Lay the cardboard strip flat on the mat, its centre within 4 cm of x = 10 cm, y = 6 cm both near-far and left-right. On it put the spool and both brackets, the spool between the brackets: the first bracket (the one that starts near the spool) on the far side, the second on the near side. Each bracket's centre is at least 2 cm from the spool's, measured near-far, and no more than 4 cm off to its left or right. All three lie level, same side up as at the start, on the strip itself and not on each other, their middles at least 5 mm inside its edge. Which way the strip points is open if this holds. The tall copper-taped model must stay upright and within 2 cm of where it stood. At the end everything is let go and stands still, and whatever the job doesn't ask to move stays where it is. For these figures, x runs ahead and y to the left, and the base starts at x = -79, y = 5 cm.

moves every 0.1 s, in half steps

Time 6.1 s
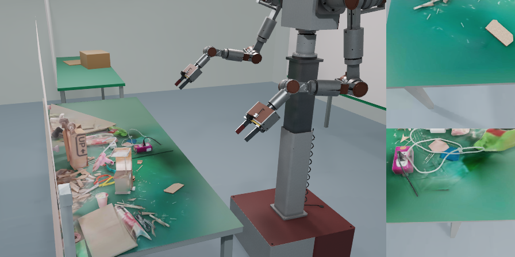C520 R474631806430568477468499595084e603592853 L551639611428566478470499595085e685594646 E500552

L504506501499502497500e503500497 B500500499
R499498504 L513518506496508494500e511498491
R499498504 L531536508488516490500e524498485
L549554511484524484500e537496476
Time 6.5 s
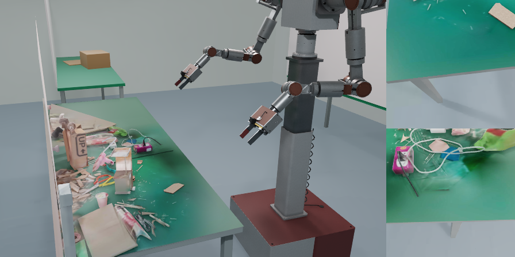C520 R474631806430568477468499595084e603592853 L557645611431570479479509597085e690593644 E500552

L567572513482530477500e546492468
L586584513479536474500e554488463
L605592514478542472500e563484459
L621596516477546467500e567478454
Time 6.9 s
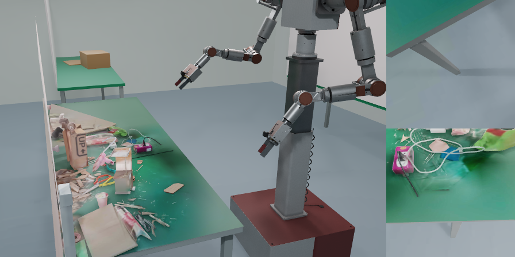C520 R474631806430568477468499595084e603592853 L574661613440578484507525596085e700591637 E500552

L636598516477550466500e568474452
L651596514480554464500e568468450
L663592514482556465500e567462448
L671582510484556465500e565458447
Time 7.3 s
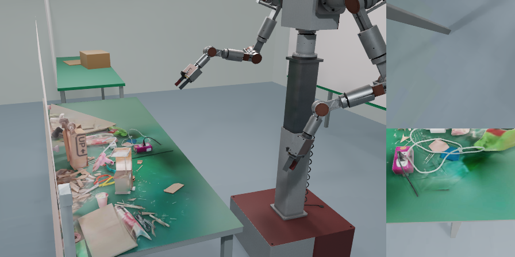C520 R474631806430568477468499595084e603592853 L612684616461592492559532574085e717583625 E500552

L674572507488556465500e558456449
L672562507490556465500e551454451
L666550505493554468500e544454453
L659538500496550472500e541456458
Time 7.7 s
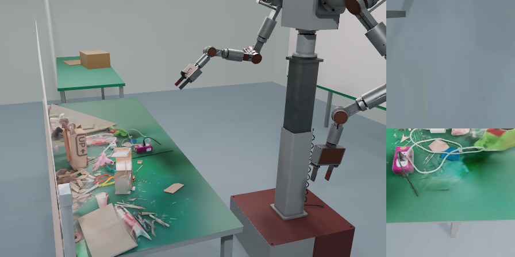C520 R474631806430568477468499595084e603592853 L649696617483599497591517539085e728573615 E500552

L645528498500544475500e533458462
L624518500500538479500e525464468
L599512498501528484500e519472474
L571508500502520488500e510480480
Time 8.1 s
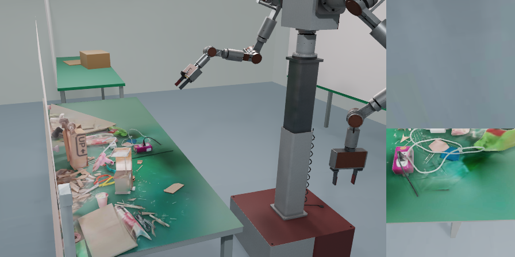C520 R474631806430568477468499595084e603592853 L674700616498600499599502513085e733566609 E500552

L538502500500512494500e504488489
L512502502e501496496
hold
L495500503
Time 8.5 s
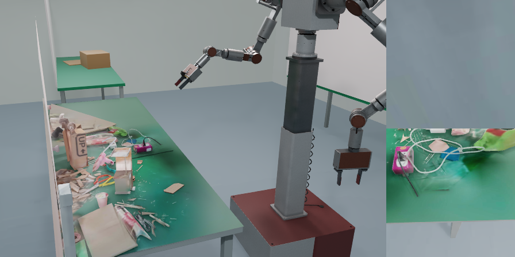C520 R474631806430568477468499595084e603592853 L678700616500600499600500509085e733565607 E500552

L495500503
L495500503
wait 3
B505500495
B510500491
B515500487
B518500485
B519500483
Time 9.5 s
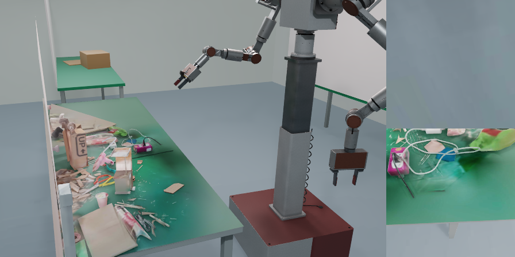C520 R472631808430568478470499595084e602592853 L672700615500600499600500507085e728565605 E500552

B519500483
B519500483
B519500482
B519500483
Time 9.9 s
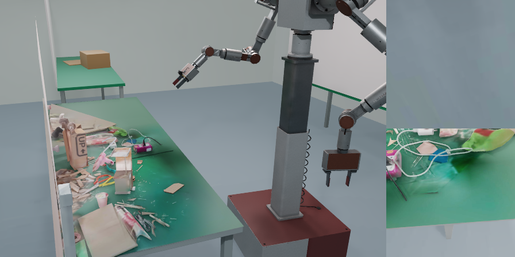C520 R470631812429568480472499596084e601592853 L664700613500600499600500505085e720565602 E500552

B519500483
B519500483
B519499482
B519499482
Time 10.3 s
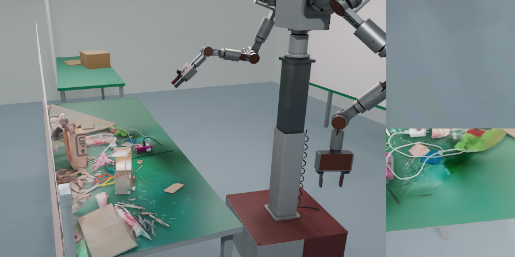C520 R467631816428568483476499597084e599592853 L654700611500600499600500501085e709565598 E500552

B520499482
B520499483
B520499483
B520499483
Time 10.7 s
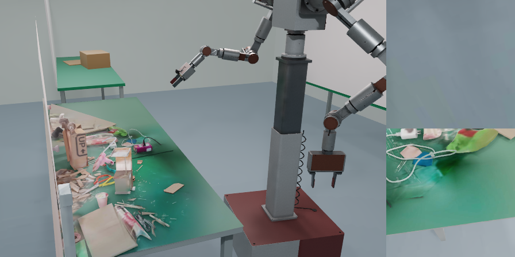C520 R464631821428568485479499598084e598592853 L645700610500600499600500498085e700565594 E500552

B519499482
B519499482
B519499483
B519499483
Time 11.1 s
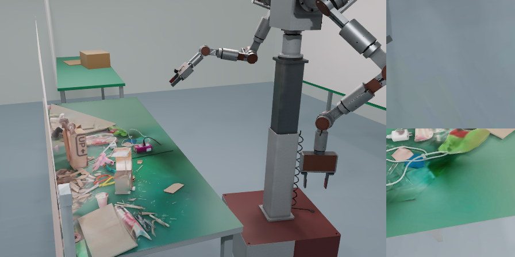C520 R462631826427568487482499598084e597592854 L636700609500600499600500495085e690565592 E500552

B519500483
B519500483
B520500482
B520499483
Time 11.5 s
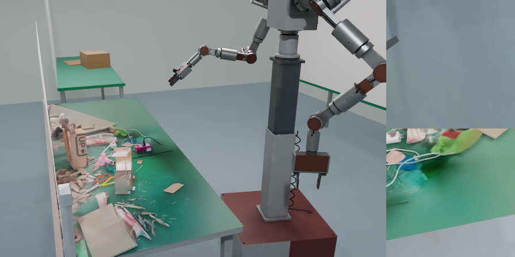C520 R460631829427568489485499599084e595592854 L628700608500600499600500492085e682565589 E500552

B520499483
B520499483
B519499482
B519499482
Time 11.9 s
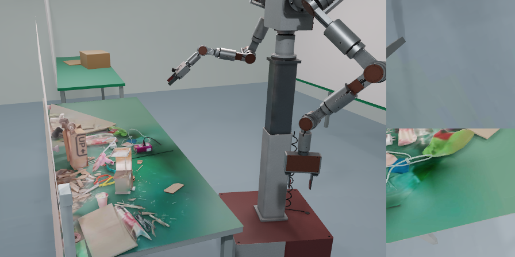C520 R458631834427568492488499599084e594592854 L618700607500600499599500489085e671565587 E500552

B519499482
B519499483
B519499483
B520500483
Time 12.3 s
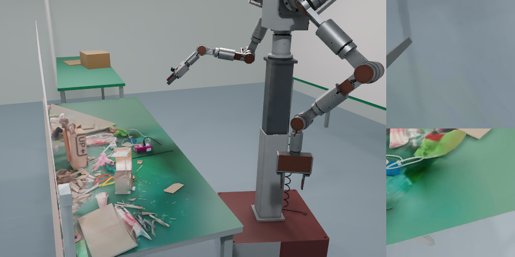C520 R456631839427568494491499600084e592592855 L609700607500600499599500486085e661565585 E500552

B520500483
B520500482
B520499482
B519499483
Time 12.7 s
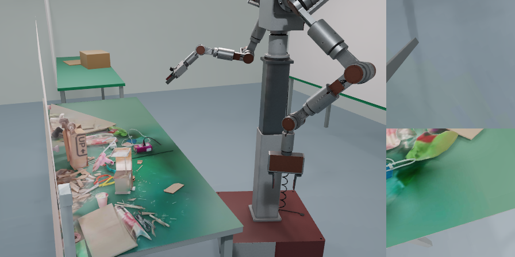C520 R454631844426568497494499600084e591592855 L600700607500600499598500482085e651565583 E500552

B519499483
B519499483
B519499483
B520500482
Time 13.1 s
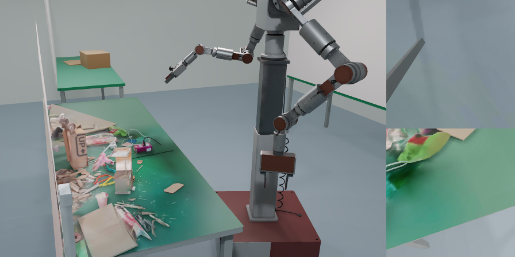C520 R453631849426568499498499600084e590592855 L591700608500600499598500479085e641565582 E500552

B520500482
B520500482
B520499483
B519499483
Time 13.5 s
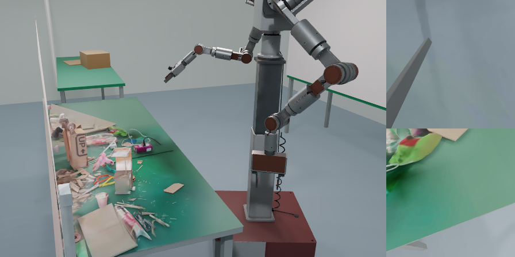C520 R451631854426568501501499600084e588592856 L581700608500600499597500476085e631565581 E500552

B519499483
B519499483
B519500483
B520500483
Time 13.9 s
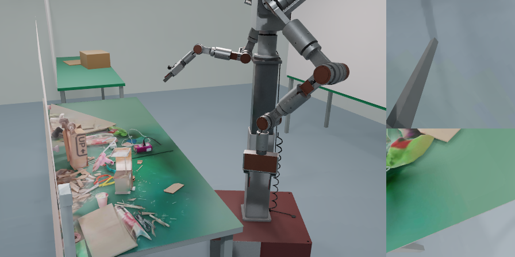C520 R450631858426568503504499600084e587592857 L573700609500600499596500473085e621565581 E500552

B520500483
B520499482
B520499482
B520499483
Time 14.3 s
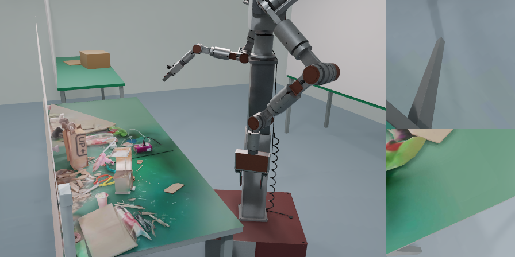C520 R449631863427568506507499600084e586592857 L563700610500600499595500470085e611565580 E500552

B519500483
B519500483
B519500483
B520499482
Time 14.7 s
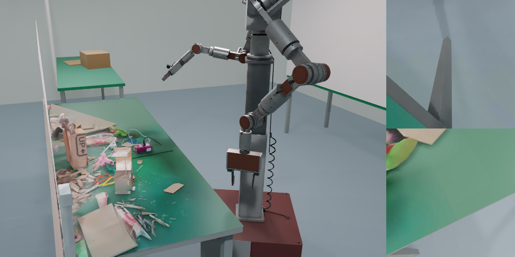C520 R448631868427568508510499600084e585592858 L556700611500600499595500468085e603565580 E500552

B520499482
B520499482
B520500483
B520500483
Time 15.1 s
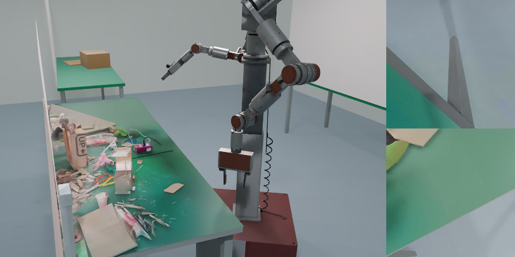C520 R447631873427568510513499599084e583592859 L546700613500600499594500465085e592565581 E500552

B519500483
B519500483
B519499483
B520499483
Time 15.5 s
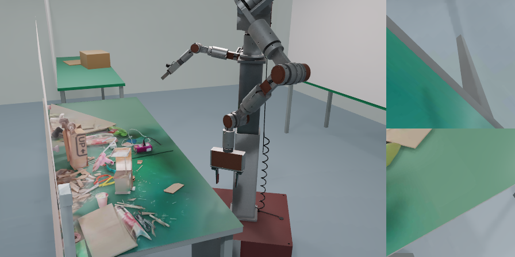C520 R446631878427568513516499599084e582592859 L537700616500600499592500461085e581565581 E500552

B520499483
B520500482
B520500482
B520500483
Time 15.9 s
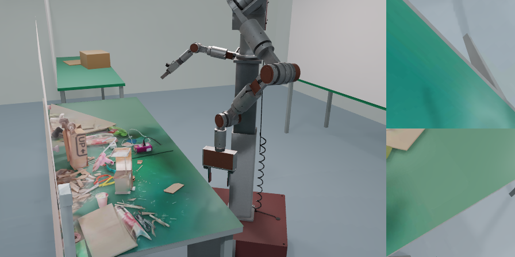C520 R445631883428568515519499598084e581592860 L528700618499600499591500459085e571565582 E500552

B520500483
B520500483
B519500483
B519500482
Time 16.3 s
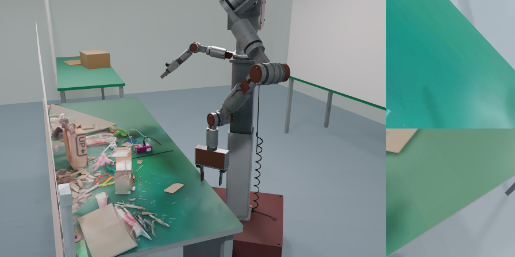C520 R445631888428568517522499598084e579592861 L520700620499600499590500456085e563565583 E500552

B519499482
B519499482
B520499483
B520500483
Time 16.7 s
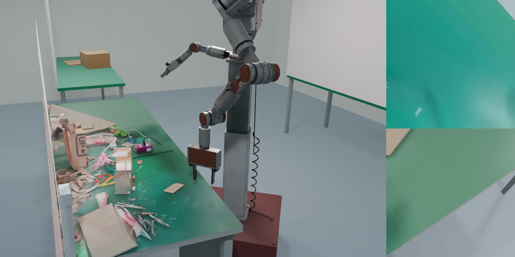C520 R445631893429568519525499597084e579592862 L511700623499600499588500453085e553565585 E500552

B520500483
B520500483
B520500483
B520500483
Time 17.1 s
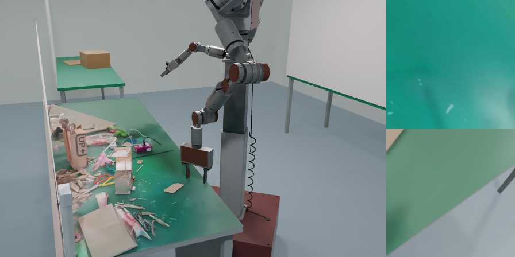C520 R445631899430568522529499596084e577592863 L502700627499600499587500450085e542565587 E500552

B519500483
B519500482
B519500482
B520500482
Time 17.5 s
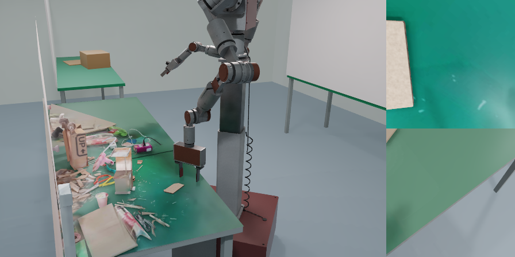C520 R445631904430568524532499595084e576592864 L493700630499600499585500447085e532565589 E500552

B520500483
B520500483
B515500487
B510500492
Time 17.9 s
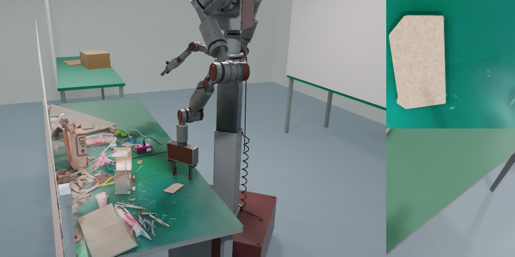C520 R445631908431568526534499594084e575592864 L485700633499600499584500445085e524565591 E500552

B505500496
hold
hold
hold
L489516494e495510510
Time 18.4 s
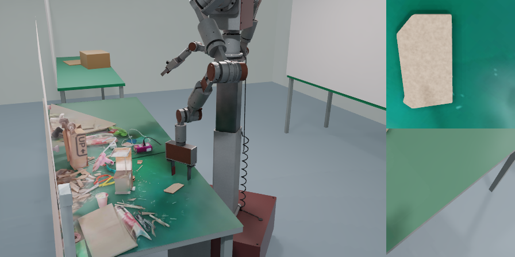C520 R445631909431568526535499594084e575592865 L484701633499600499583500444085e522566593 E500552

L464550484e490534536
L449570484e488552556
L457554495e489542549
L480522504e493518522
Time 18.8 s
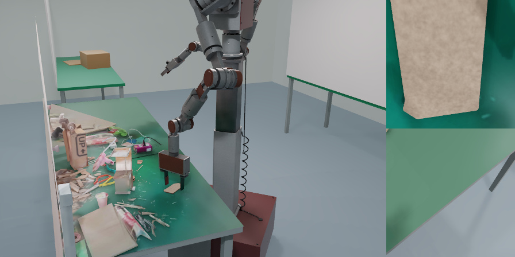C520 R445631909431568526535499594084e575592865 L476712630500600499583500444085e520573600 E500552

L495502504
hold
hold
hold
L500502500500500500492
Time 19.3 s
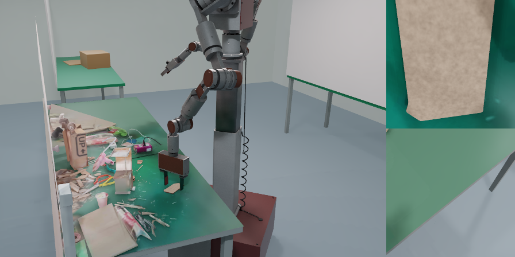C520 R445631909431568526535499594084e575592865 L476712630499600499583500444082e519573601 E500552

L500504500500500500492
L498504501
L498504501
hold
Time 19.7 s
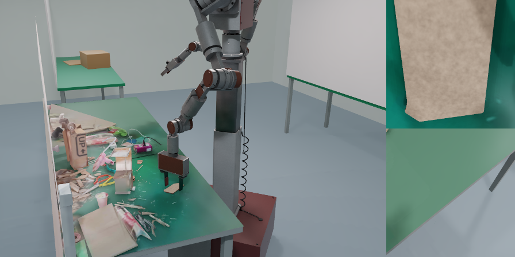C520 R445631909431568526535499594084e575592865 L475713630499600499583500445078e519573601 E500552

L499504503
L498504501
L498504501
L498504501
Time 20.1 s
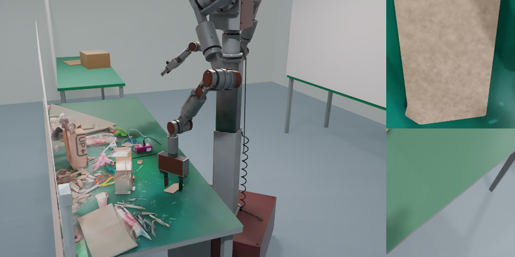C520 R445631909431568526535499594084e575592865 L475714630499600499583500445077e519574602 E500552

L498504501
L501504502
L501504502
L500504500
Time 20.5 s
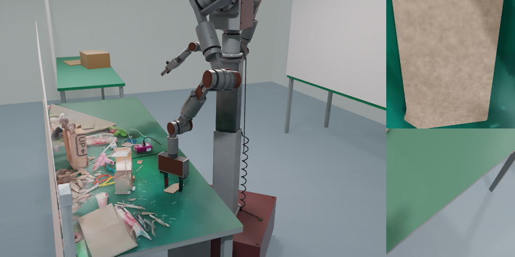C520 R445631909431568526535499594084e575592865 L475714630499600499583500445077e518574602 E500552

hold
L498502501
L498504501
hold
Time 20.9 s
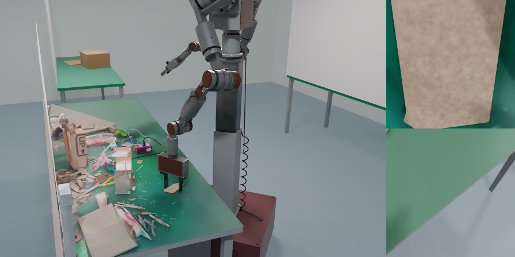C520 R445631909431568526535499594084e575592865 L475715630499600499583500445077e518575602 E500552

L500502500
L500502500
L500504500
L500504500
L500500500
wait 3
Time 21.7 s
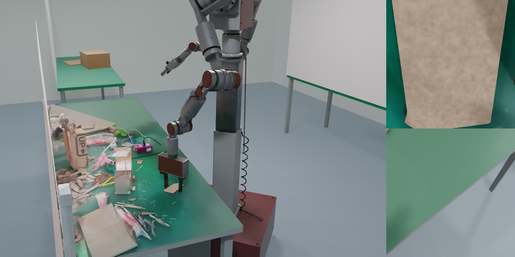C520 R445631909431568526535499594084e575592865 L475715630499600499583500444076e518575603 E500552

L500500500500500500467
L500500500500500500467
L500500500500500500486
L500500500500500500491
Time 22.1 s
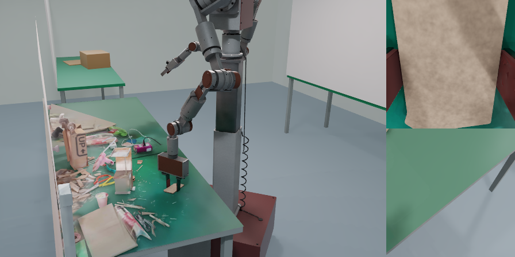C520 R445631909431568526535499594084e575592865 L475715630499600499583500444053e518574602 E500552

L498500501500500500491
L500500500500500500491
L500488500
L500478500
L502466499
L501456497
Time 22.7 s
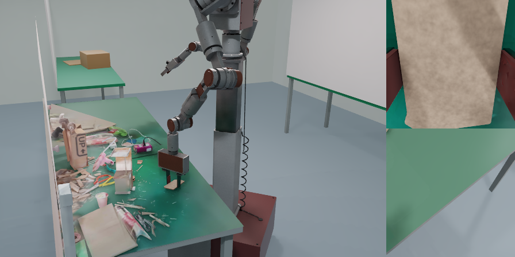C520 R445631909431568526535499594084e575592865 L475709632499600500583500445053e520572600 E500552

L501474497
L501494497
hold
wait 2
L479506519498504501490e497516520
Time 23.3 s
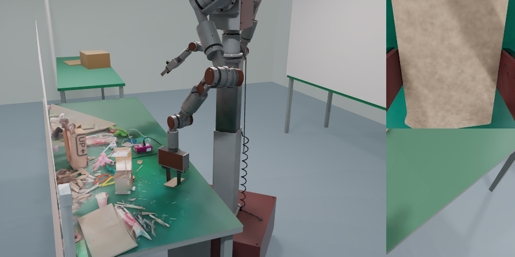C520 R445631909431568526535499594084e575592865 L475707631500600499583500444053e519573601 E500552

L434518567497512503490e483554571
L388520632499520503490e462586629
L368508678502524499490e442590664
L380492688506524498490e433570663
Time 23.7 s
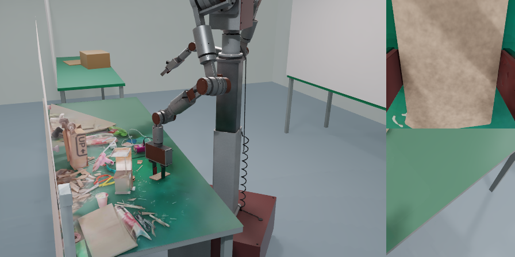C520 R445631909431568526535499594084e575592865 L453710659499600498572499431053e512587624 E500552

L422486637504516499490e450538614
L469492557e480512547
L491498510
hold
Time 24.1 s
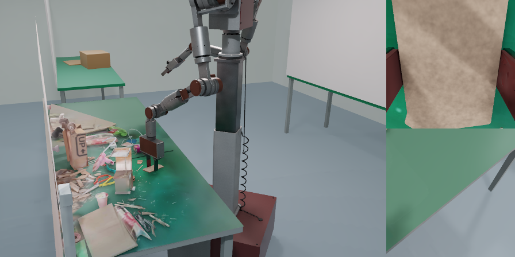C520 R446631910431568526535499594084e575592865 L445709672500600499569500427053e506591637 E500552

hold
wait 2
L500510500
L500520500
L500522500
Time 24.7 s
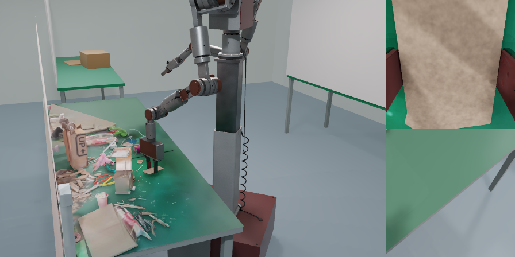C520 R446631910431568526535499594084e575592865 L445711671500600499569499427053e505591637 E500552

L500520500
L501514502
L499512503
L498506501502500499514
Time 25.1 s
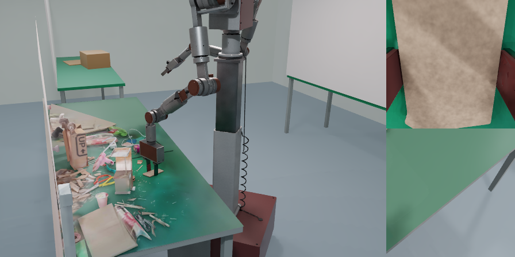C520 R446631910431568526535499594084e575592865 L445715671500600499569499427057e504591639 E500552

L500500500502500499513
L500500500500500500505
hold
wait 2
L500486500
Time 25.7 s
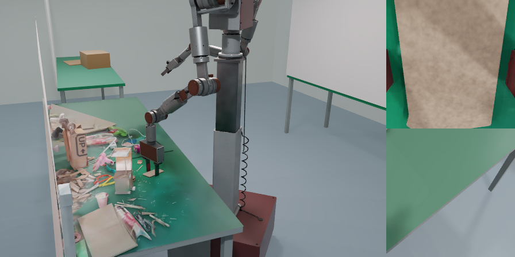C520 R446631910431568526535499594084e575592865 L445714672500600500569500427066e504591639 E500552

L500470500
L502454499
L501442497
L503468497
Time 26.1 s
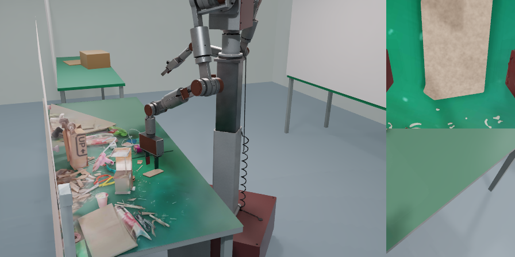C520 R446631910431568526535499594084e575592865 L445705672500600500568500427066e507591635 E500552

L502494499
hold
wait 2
L464500480495484504500e485502512
L393496435488446509500e451504539
